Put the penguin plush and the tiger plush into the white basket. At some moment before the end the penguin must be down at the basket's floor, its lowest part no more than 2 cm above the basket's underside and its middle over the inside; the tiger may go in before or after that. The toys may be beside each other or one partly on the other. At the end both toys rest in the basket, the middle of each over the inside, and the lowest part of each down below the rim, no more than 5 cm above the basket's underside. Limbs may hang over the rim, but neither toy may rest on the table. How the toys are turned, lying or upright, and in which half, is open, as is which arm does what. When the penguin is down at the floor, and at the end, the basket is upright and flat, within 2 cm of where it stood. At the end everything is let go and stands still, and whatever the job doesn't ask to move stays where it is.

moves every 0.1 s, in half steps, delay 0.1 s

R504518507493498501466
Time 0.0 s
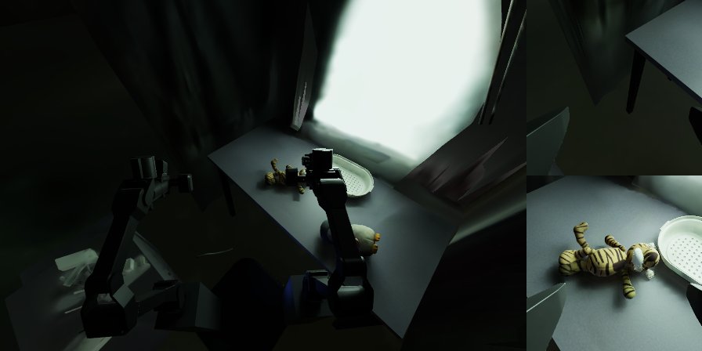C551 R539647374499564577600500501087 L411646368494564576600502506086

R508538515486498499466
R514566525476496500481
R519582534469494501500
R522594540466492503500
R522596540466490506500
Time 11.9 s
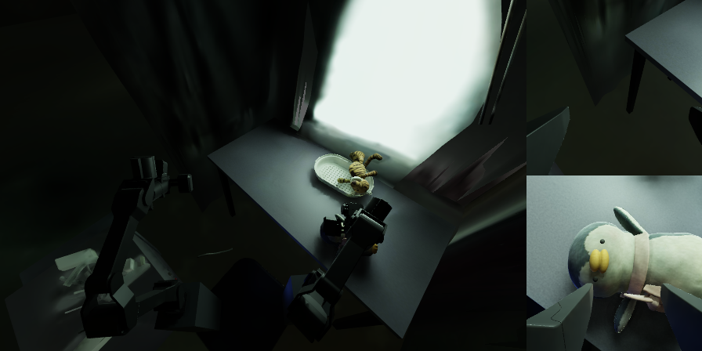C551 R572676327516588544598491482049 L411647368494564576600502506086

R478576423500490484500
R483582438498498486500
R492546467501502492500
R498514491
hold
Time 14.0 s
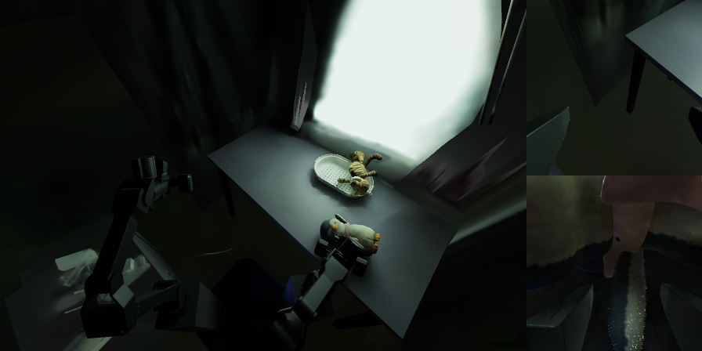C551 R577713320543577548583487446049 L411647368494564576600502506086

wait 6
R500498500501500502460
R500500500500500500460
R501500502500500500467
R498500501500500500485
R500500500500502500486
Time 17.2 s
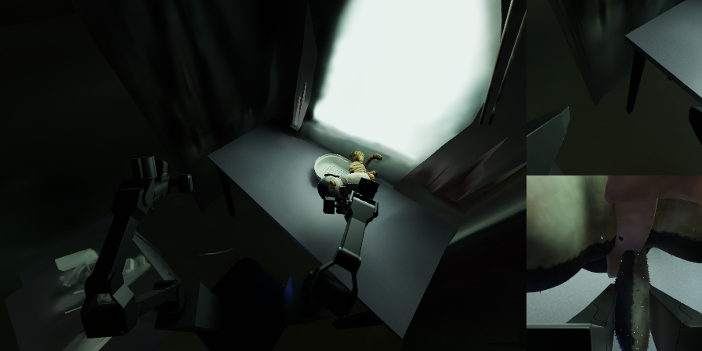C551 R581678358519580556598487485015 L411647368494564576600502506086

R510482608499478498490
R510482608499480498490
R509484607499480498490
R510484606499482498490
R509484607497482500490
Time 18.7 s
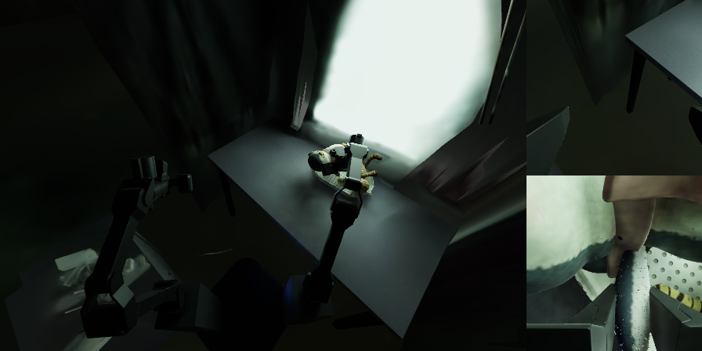C551 R586690413495590543598495521015 L411647368494564576600502506086

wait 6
R501516502
R501534502498502501490
R501540502
R501536502
R501530502
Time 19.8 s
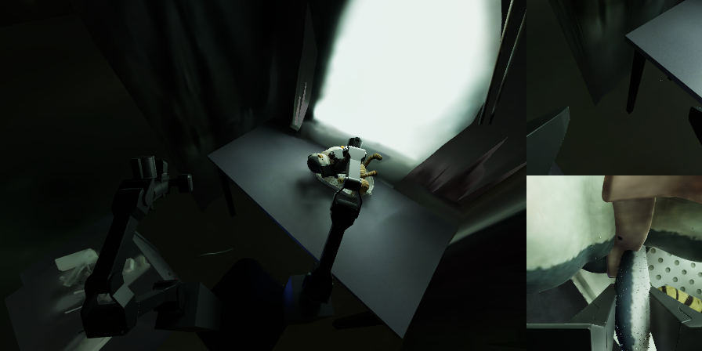C551 R586694414495590543598496520015 L411647368494564576600502506086

R500524500
R500510500
R502506499
R502504499
hold
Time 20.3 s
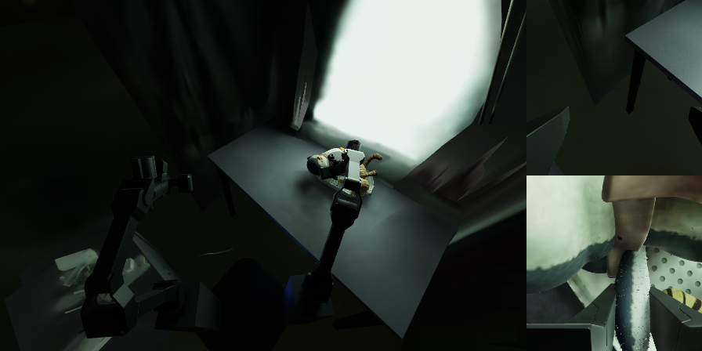C551 R586698414495590543598496520015 L411647368494564576600502506086

R499504498
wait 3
R502504499
hold
hold
R500502500500500500536
R500502500500500500536
R500504500500500500531
R500500500500500500510
hold
hold
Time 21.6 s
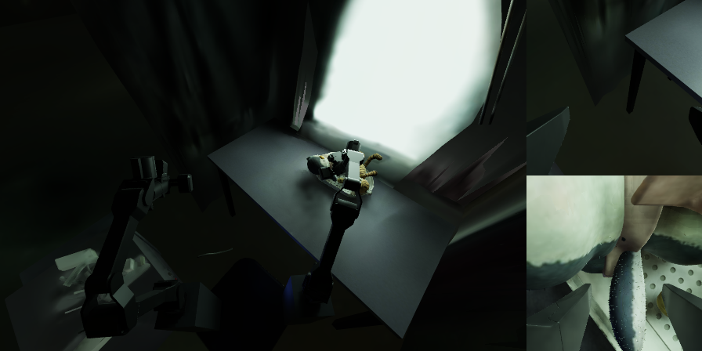C551 R586699414495590543598496520051 L411647368494564576600502506086

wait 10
R500492494
R499480490
R500464482
R504454478
R503434470502500499500
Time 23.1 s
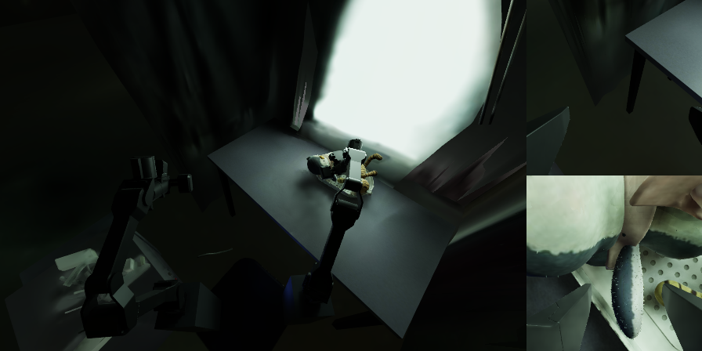C551 R586694412495590543598496519051 L411646368494564576600502506086

R504416465504500499500
R502414466506500498500
R503420473506500498500
R503444479
R500458484503498497500
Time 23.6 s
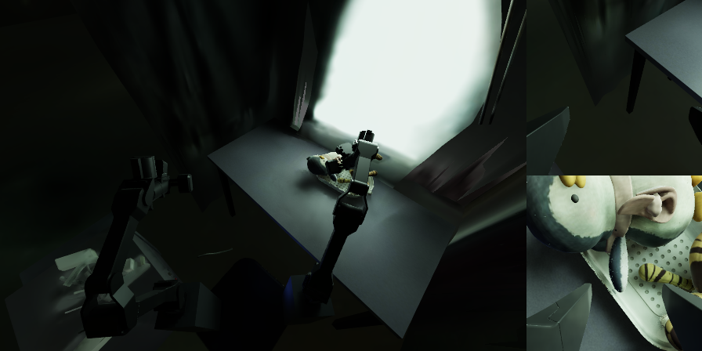C551 R587675404496589546598494519051 L411646368494564576600502506086

R499478493
R500494497
hold
hold
hold
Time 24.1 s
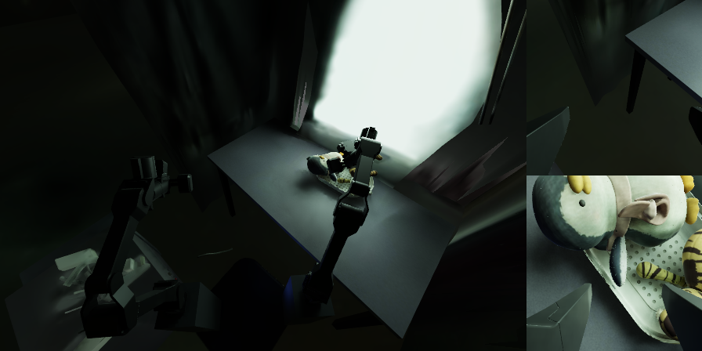C551 R587672403497589546598493520051 L411646368494564576600502506086

hold
hold
hold
hold
hold
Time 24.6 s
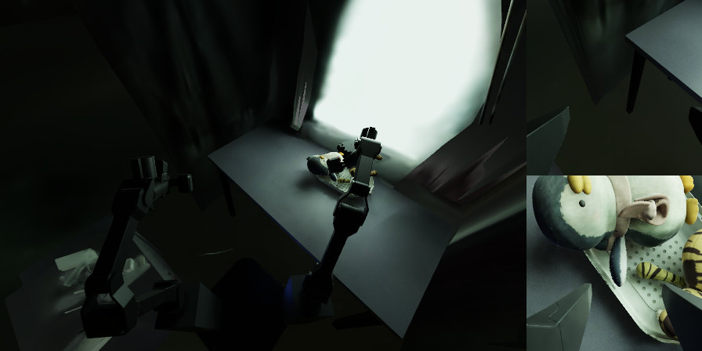C551 R587671403497588546598493520051 L411646368494564576600502506086

hold
hold
hold
hold
hold
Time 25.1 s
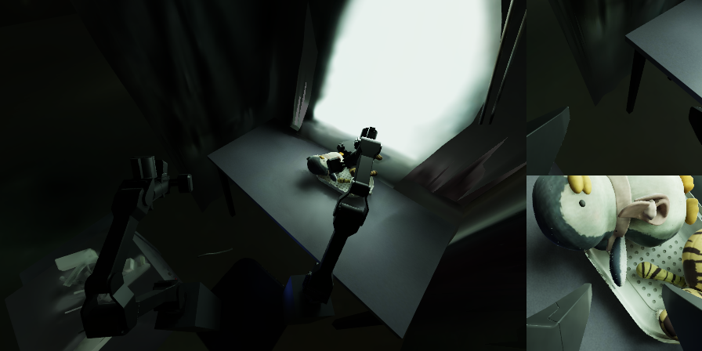C551 R587671403497588546598493520051 L411646368494564576600502506086

hold
hold
hold
hold
hold
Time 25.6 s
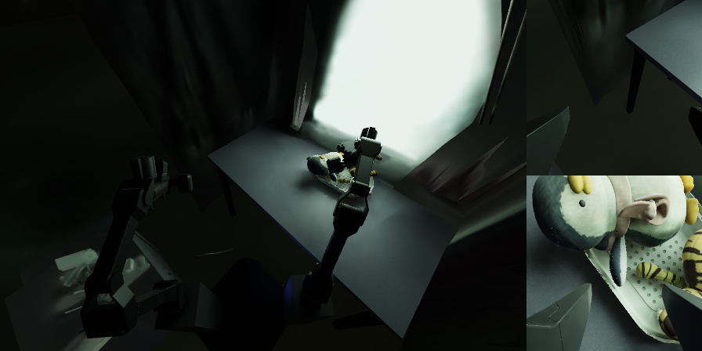C551 R587671403497588546598493520051 L411646368494564576600502506086

done
